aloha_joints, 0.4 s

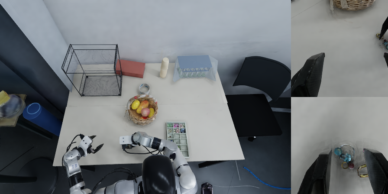R joints -79 0 63 29 29 49 37, 244 156 27, -5 57 -82, 100 8 -1, 33. L joints 12 75 30 13 -48 12 -71, 249 304 144, 61 -61 -50, -70 -71 1, 63. Camera 23 56 1056, 48 -3 -88, -4 -100 1
[0.217, 1.314, 0.518, 0.234, -0.842, 0.203, -1.235, 0.77, -1.387, -0.008, 1.091, 0.500, 0.512, 0.853, 0.650, 0.41]

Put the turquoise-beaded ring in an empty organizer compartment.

[0.217, 1.314, 0.518, 0.234, -0.842, 0.203, -1.235, 0.78, -1.357, 0.015, 1.115, 0.555, 0.492, 0.803, 0.646, 0.41]
